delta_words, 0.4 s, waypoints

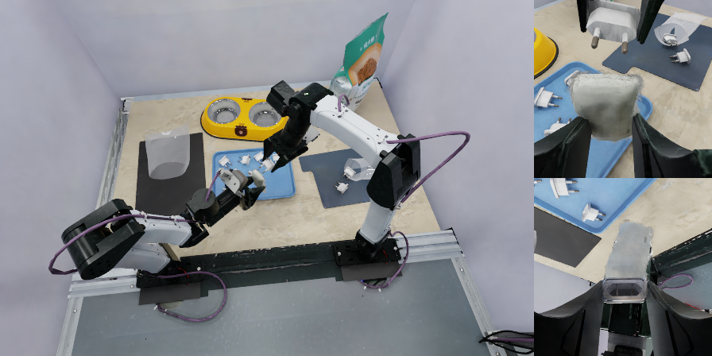R 0 685 434, -29 96 -3, 64 17 -75, 38. L -42 749 400, 73 2 68, 68 0 -73, 34. Camera 889, -2 87 49, 100 2 0

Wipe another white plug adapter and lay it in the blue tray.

R down 55 tipnear 7 tipright 7 close 38 L right 0 close 34
